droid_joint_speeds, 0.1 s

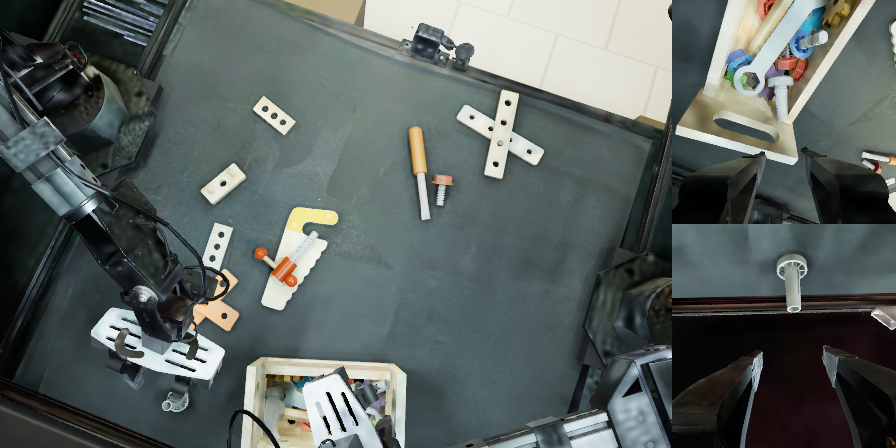R joints -32 8 25 -50 45 -88, 322 -167 116, 64 0 -77, 0 100 0, 45. L joints 37 33 -31 -8 105 -10, 237 100 158, -29 17 -94, -70 -71 9, 29. Camera 153 18 779, -17 -7 -98, -35 94 0

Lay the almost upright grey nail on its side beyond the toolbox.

[0.01, 0.00, 0.00, 0.00, 0.01, 0.00, 0.24, 0.01, 0.06, 0.11, 0.00, -0.15, 0.01, 0.54]
